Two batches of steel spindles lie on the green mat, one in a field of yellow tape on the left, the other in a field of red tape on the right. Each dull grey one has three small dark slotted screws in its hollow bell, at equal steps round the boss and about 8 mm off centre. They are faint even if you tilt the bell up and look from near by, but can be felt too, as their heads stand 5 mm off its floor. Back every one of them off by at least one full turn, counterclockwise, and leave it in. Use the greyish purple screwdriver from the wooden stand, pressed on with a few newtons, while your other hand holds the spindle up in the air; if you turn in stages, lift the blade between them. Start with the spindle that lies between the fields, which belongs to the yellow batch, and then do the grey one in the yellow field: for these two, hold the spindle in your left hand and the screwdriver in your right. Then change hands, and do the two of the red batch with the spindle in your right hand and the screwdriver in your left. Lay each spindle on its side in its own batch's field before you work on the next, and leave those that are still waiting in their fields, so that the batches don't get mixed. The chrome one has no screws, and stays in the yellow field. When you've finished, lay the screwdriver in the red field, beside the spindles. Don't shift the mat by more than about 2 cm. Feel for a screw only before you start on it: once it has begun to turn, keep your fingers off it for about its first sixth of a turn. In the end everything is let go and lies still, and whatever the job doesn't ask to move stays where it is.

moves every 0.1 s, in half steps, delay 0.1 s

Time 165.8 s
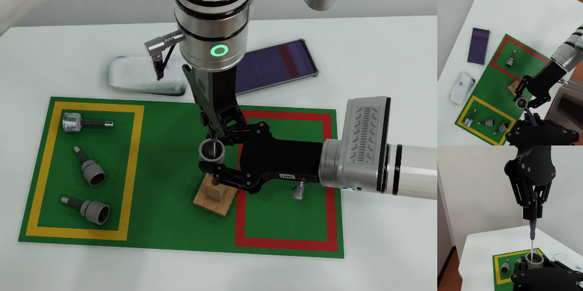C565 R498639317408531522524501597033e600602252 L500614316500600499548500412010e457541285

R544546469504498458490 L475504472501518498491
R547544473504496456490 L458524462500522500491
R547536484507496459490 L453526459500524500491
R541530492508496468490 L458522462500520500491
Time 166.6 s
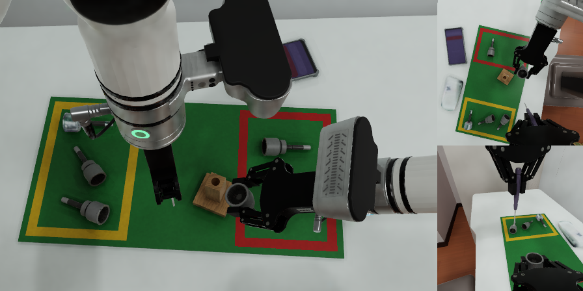C565 R508649306428568517518494598033e611582262 L486623299499600500516500401010e435542286

R533526504508492468490 L457524459501524498491
R529524504507494470490 L456524461500522500491
R526522505507492470490 L457524463500522500491
R528524506506490468490 L457528459500524500491
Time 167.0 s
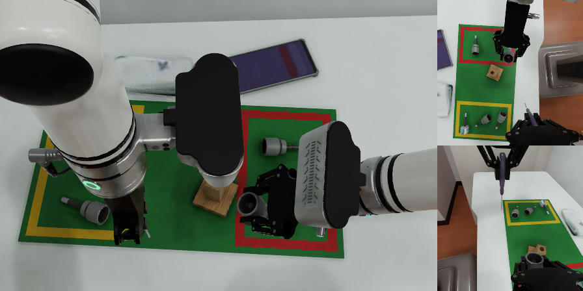C565 R513654304442580514512491599033e608576270 L478628291500600500499500400010e426542284

R524520511504492471490 L458526462500520500491e459492484
R519520511503492469490 L464522468500518500491e465486485
R523526512502490461490 L469516471501518498491
R522526519503486460490 L480510482500558500491
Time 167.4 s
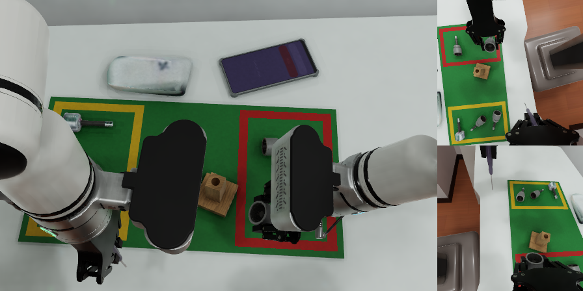C565 R517658302461592509505492600033e600573279 L471633283500600500484500401010e419543282

R517524525502488461490 L491502496502596501491
R515526526497488462490 L499498502503604499491
R510522522496488465490 L498500499500596500491
R505514518499494478490 L497500501499560502491
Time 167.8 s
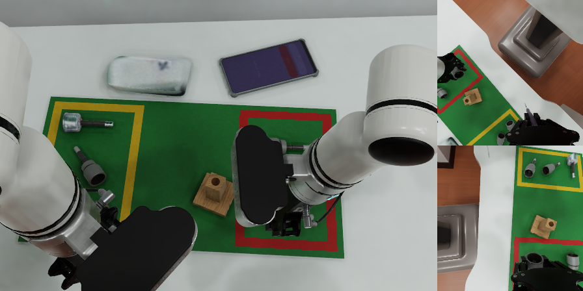C565 R521663306486599504494495600033e585570290 L470634283500600500421500438010e417544281

R504512515499496482490 L499500502500546500491
R510514517499496482490 L500498500500550500491
R506512520499494482490 L498498499500550500491e501492498
R507514518499496482490 L500498500500548500491e503490499
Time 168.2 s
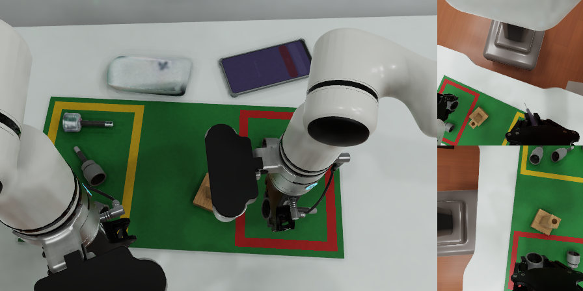C565 R521665307498600502490498599033e575570294 L469634282500600499405500470010e417545281

R506510516499498487490 L501498503502530501491
R505510513500496489490 L499498502502558501491
R508510517499498487490 L499498502500596500491
R509508515500498489490 L500498500500560500491
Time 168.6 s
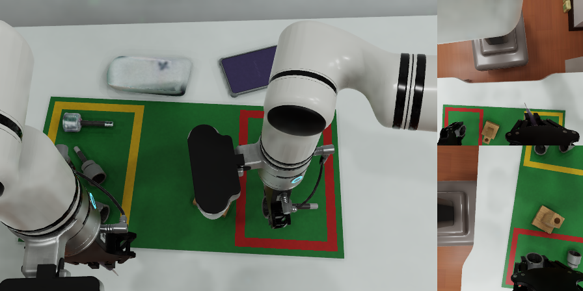C565 R522667308506600500488501599033e568570295 L469634283500600500402500518010e417544281

R503504512 L500500500500512500491
R507504510
R509502510
R509502510
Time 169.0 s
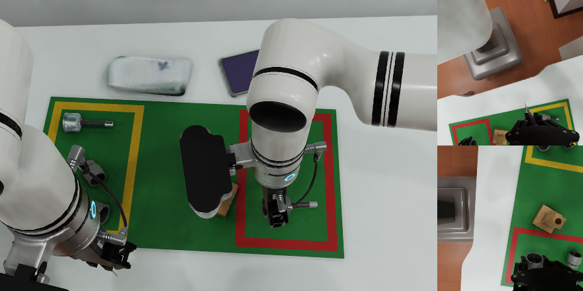C565 R522667308508600499487502599033e565570296 L469634283500600500403500524010e417545281

R509502510
R506502511
R504502511
R503500508
R502500505
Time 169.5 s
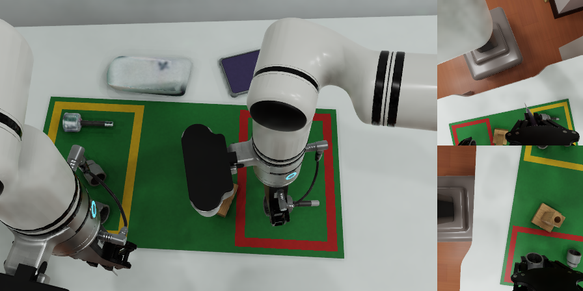C565 R522667309508600500487501599033e565570296 L470634283500600500403500523010e417545281

hold
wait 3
R502516501 L500500500500548500491
R502532501 L500500500500594500491
R502554496 L498500499500606500491
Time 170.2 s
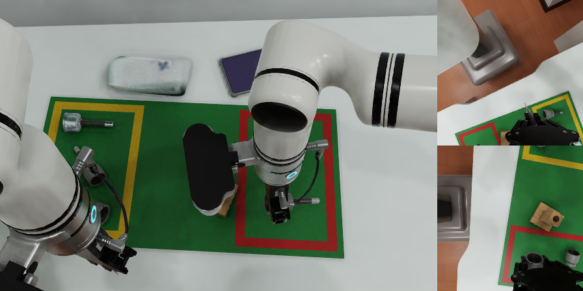C565 R523670311509600501487500599033e565572295 L470634283500600500417500556010e417545281

R498566495 L498500499500606500491
R498560495 L498502499500606500491
R496546494 L499502497500606500491
R495530496 L499502497500606500491e502496501
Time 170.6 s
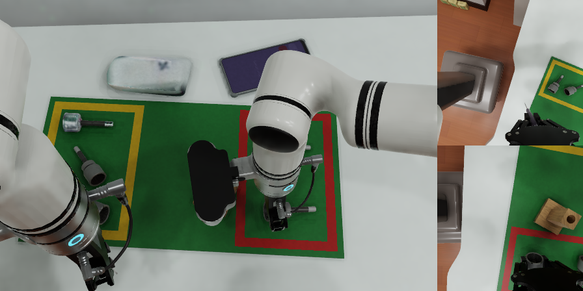C565 R523681311509600501487500599033e563578294 L470634283501600500484500599010e417546282

R498518495 L498500499499606502491e502492501
R497508497500500500515 L502498501500606500491
R499504497500500500515 L502498501500606500491
R497486497500500500514 L500500500500606500491
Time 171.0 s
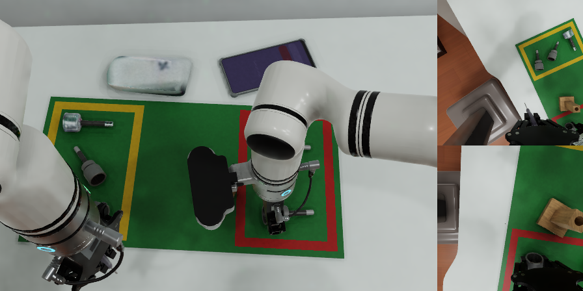C565 R523684310509600501487500599044e562579293 L470633283500600500561500579010e417547282

R495466498 L500502500500606500491
R494444508 L498502499500596500491
R493432510501502503500 L499502497500586500491
R493438510 L499500497499566502491
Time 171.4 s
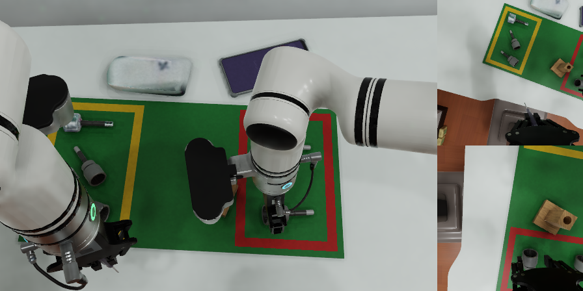C565 R522674312508600502488499599047e564575294 L470634283501600500598499517010e417548282

R499458532502504505500 L500500500499564502491e502492501
R504472554506508507500 L500500500500574500491e500492500
R505478562508510508500 L502498501500568500491
R502484555506508507500 L500500500500562500491
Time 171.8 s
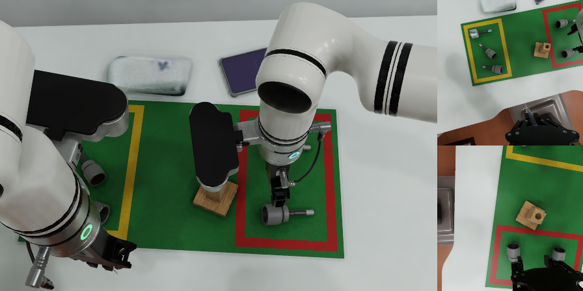C565 R523668322505600507491494599047e566570295 L469634283500600500595500467010e417548282

R500490548506506507500 L500500500500554500491
R500492539504506506500 L500500500500544500491
R499494532504504506500 L500500500500536500491
R498496523502504505500 L498500499500530500491
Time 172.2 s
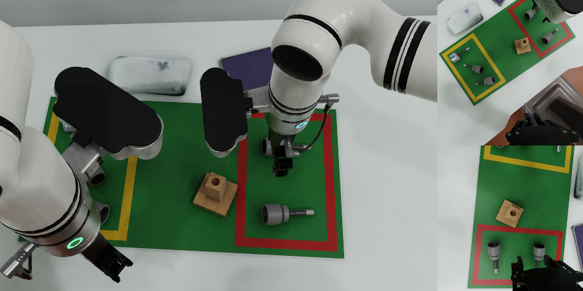C565 R524666332502599511494489599047e567570295 L470634283500600500578500437010e417548282

R497496516 L498502499500522500491
R499496513501504503500 L498502499500528500491
R494498508 L500500500500536500491
R493498510500502504500 L501500498497538501491
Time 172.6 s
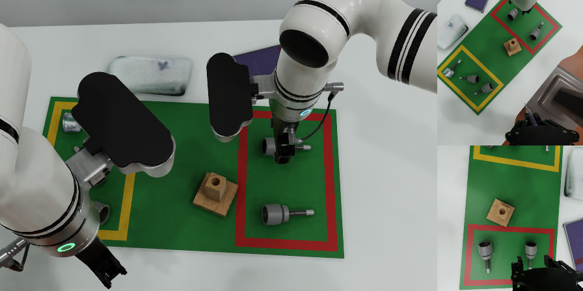C565 R525665335501599513496487599047e567569295 L470634283500600501561500421010e417548282

R495496511 L500500500497538501491
R494498508 L501500498500536500491
R493498506501502503500 L499500497500530500491
R489500500 L498500499500516500491
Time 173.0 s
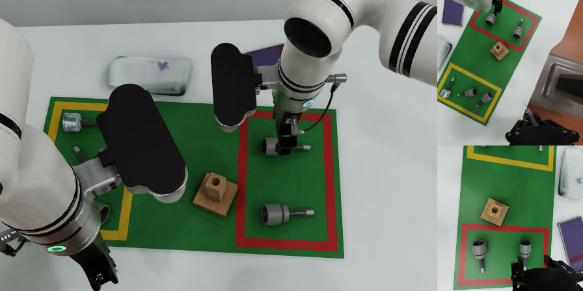C565 R525665338500599514497486599047e567569296 L470634283500600500539500408010e417549282

R493500497
hold
hold
R500522500 L500500500500546500491
R499542502 L500500500500594500491
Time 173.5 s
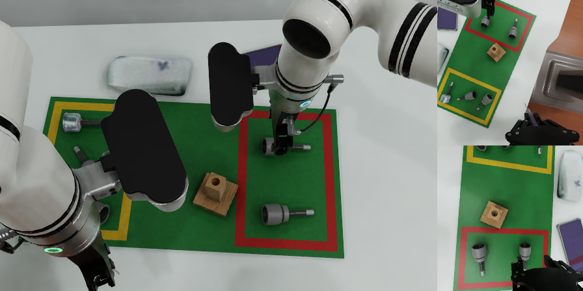C565 R524666339499599514497486599047e566571295 L470633283500600500523500403010e417549282

R499554502 L500502500500592500491
R495552502 L499502497499570502491
R496544500 L499500497499554502491
R496536498 L500500500500542500491
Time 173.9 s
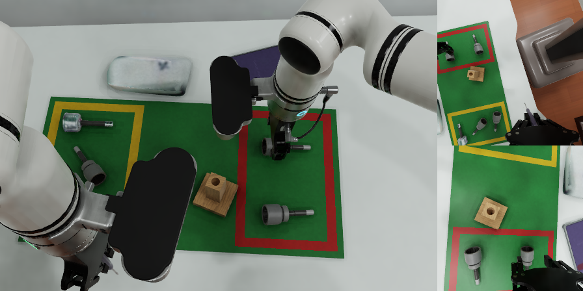C565 R525675340500599514497486599047e563575294 L469634283500600500466500406010e417550282

R496528498 L502500501500546500491
R498524499 L500500500500548500491
R496520498 L501500498500542500491
R498518499 L500500500500538500491
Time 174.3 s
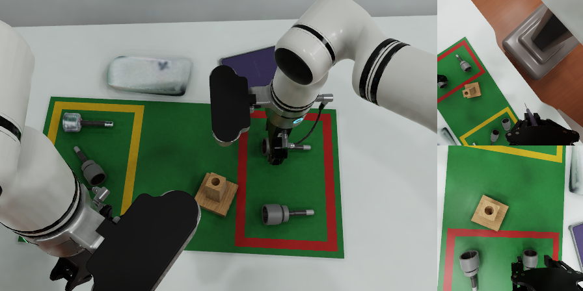C565 R525680340499599514498486599047e561578293 L469634283500600500438500422010e417550282

R498516499 L500500500498538499491
R498512499 L500502500498522499491
R496510498 L501502498500552500491e500492500
R496512498 L501500498500594500491e502492501
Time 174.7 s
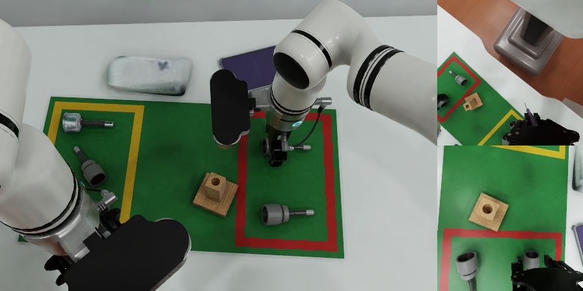C565 R525682341500599514497486599047e559580293 L469634283500600500416500445010e417551282

R495510498497500501460 L502498501500558500491
R495504496497500501460 L502498501500512500491
R492500494499502502466
R490500493499500502471
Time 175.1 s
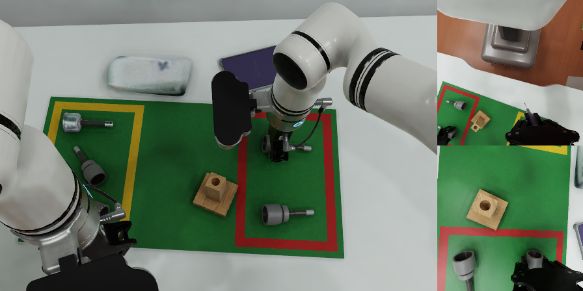C565 R525683340500599514497486599031e558581293 L470634283500600500405500468010e417550282

R496500498499500502471
R498500499499500502471
R495500498
R496500498
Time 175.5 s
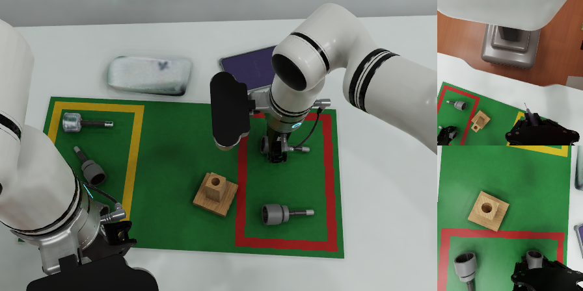C565 R525683341500599514497486599031e558581293 L470634283500600500405500469010e417550282

R496500498
hold
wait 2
R500482496 L500500500500546500491
R501466494 L500500500500594500491
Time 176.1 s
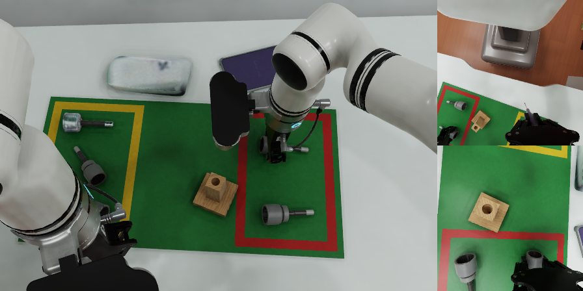C565 R524682340499599513498487599031e560579293 L470634283500600500401500483010e417550282

R504444495 L498502499500590500491
R508430497 L498502499500574500491
R505422498 L500502500500570500491
R505450502 L500502500500540500491
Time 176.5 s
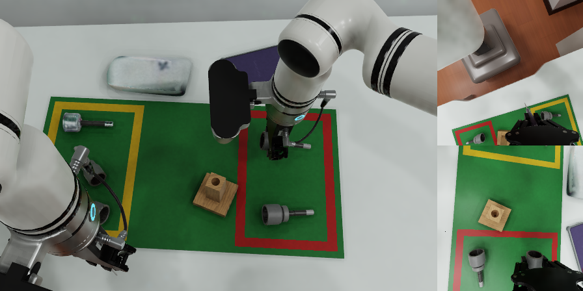C565 R524670337499599513498487599031e566574294 L469634283500600500410500544010e417551282

R501452498502502505490 L500500500500554500491
R494440489503502512490 L500500500500592500491
R500454496503502508490 L500502500500560500491
R500476496505504518490 L500502500500560500491
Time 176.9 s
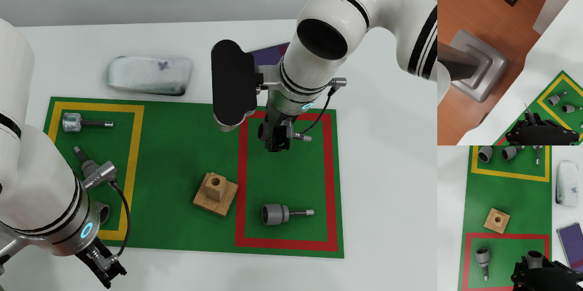C565 R523661336493599514499486599031e574569294 L469634283500600500438500579010e417551282

R486482487506504531490 L500502500500594500491e498494499
R489482486508506536490 L500502500500606500491e498492499
R491484485506508536490 L502498501501606498491
R489484484506506536490 L500498500500606500491
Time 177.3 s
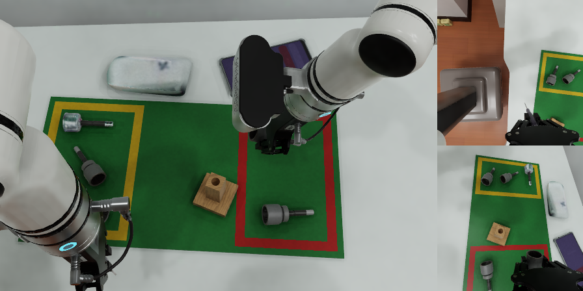C565 R517657332468593518506483598031e588571288 L469634283500600500511500599010e417551282

R489484486505506537490 L500500500500604500491
R487484481503506538490 L500502500500604500491
R485486480501508538490 L500502500500606500491
R483486479501506538490 L498500499500606500491
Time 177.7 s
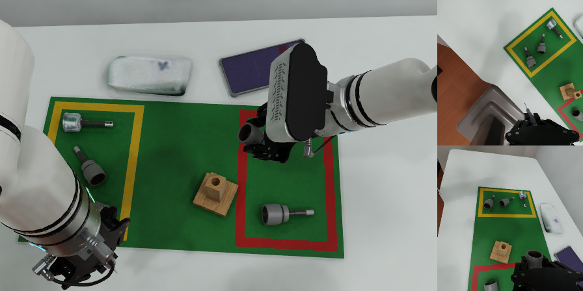C565 R513652330445580523514482597031e600578278 L469634283500600500579500561010e417551282

R481484478500506539490 L500500500500606500491
R480484476497506540490 L500502500500606500491
R478486475497504540490 L500502500500606500491
R477486477496504542490 L498502499500606500491e500492500
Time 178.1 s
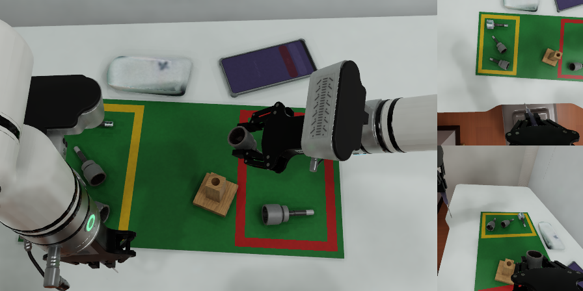C565 R508648326426562525520484597031e604588265 L470633283500600500599500483010e417552282

R476486476495504541490 L500502500500606500491e500492500
R473486473492504542490 L515504505500558500491
R470484474494502543490 L529508509500512500491
R474484475494500537490 L548516515
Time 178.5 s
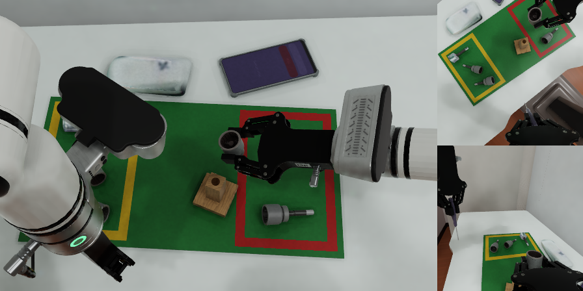C565 R504644322412539526525491597031e600601254 L472635284500600500581500441010e420552283

R475484478494498532490 L564522520
R479486484497498527490 L564520518
R483492488496500518490 L558518513
R487492490497498512490 L549516513
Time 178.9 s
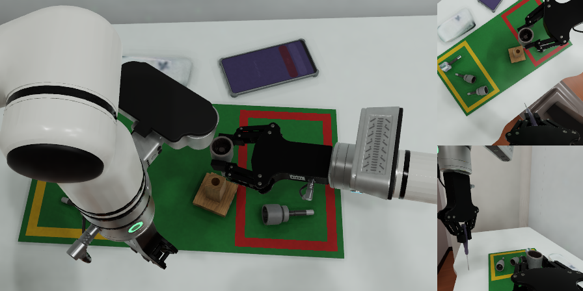C565 R501642319406523525525498597031e594608250 L483638287500600500581500442010e430554286

R492494492499498508490 L543514511
R494496495 L533512508
R494496495500500504490 L528510506
R495496496 L522508505
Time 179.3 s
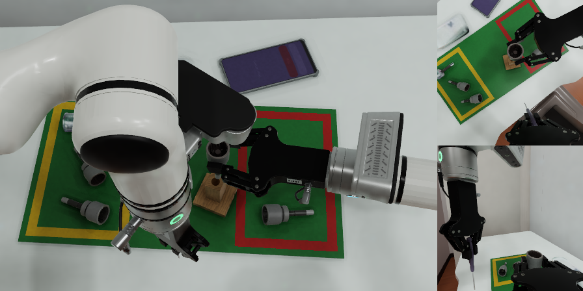C565 R500641319405519525525499597031e593609250 L489641289500600500581500441010e437556288

R497498497 L518506504
R496498498 L515506505
R496498498 L515506505
R497498497 L515506505
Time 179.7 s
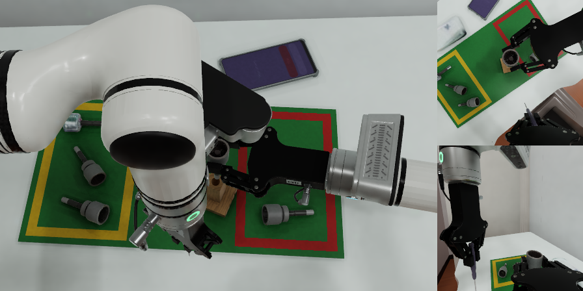C565 R500641318405519525525500597031e592609249 L492642290500600500581500441010e440557288

L515506505
L510504502
L506502501
hold
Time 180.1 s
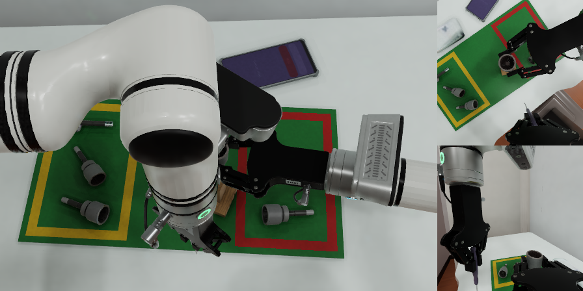C565 R500641318405519525525500597031e592609249 L494642291500600500581500441010e442556288

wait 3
L503474512
L505448522
L509416539
L507398547
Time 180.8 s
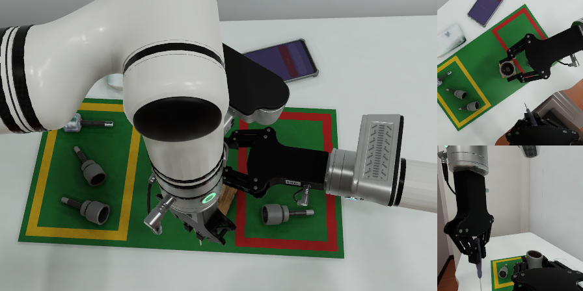C565 R500641318405519525525500597031e592609249 L496633294500600499580499441010e444552288

L510390555
L510394555
L514428557
L516462553
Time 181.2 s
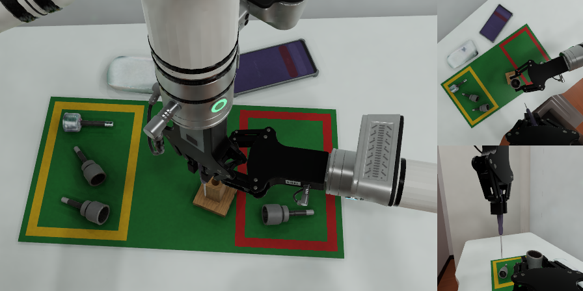C565 R500641318405519525525500597031e592609249 L498614306501600500580500441010e450542287

L513484545
L511490534
L508498526
L506504520
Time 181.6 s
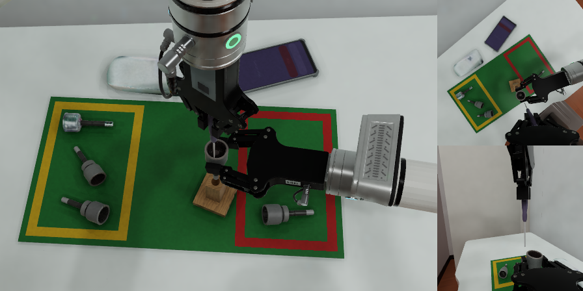C565 R500641318405519525525500597031e592609249 L500612314500600500581500441010e458539285

L505506518
L506506516
L505506513
L504510506
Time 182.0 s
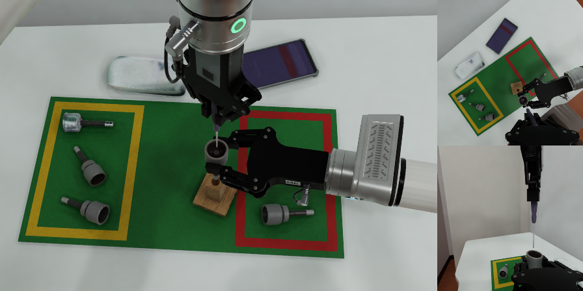C565 R500641318405519525525500597031e592609249 L501613318500600500581500441010e462540284

L502512501
L500516500
L497512501
L498506499
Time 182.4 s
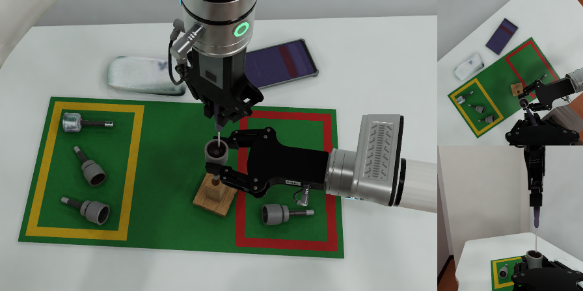C565 R500641318405519525525500597031e592609249 L501615318500600500581500441010e463541284

hold
hold
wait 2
L503504503
L506508505
